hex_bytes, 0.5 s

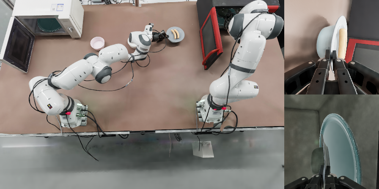R 690 1100 1006, -1 41 91, 1 91 -41, 5. L 200 1142 852, 85 41 32, 38 -91 14, 7. Camera 1202, -1 96 29, 100 1 0

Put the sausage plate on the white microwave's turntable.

7F982575B807800806D247FB91B7706977BC81EFF3
